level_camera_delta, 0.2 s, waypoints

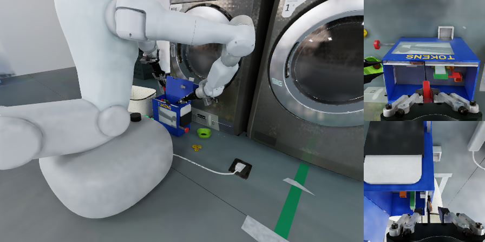R -26 457 1066, -66 52 54, -64 0 -77, 27. L -119 375 1139, 28 94 21, -77 9 63, 12. Camera 728, 0 49 87, 100 0 0

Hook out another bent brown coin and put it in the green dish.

R469503522503500504501 L499498501500500500488
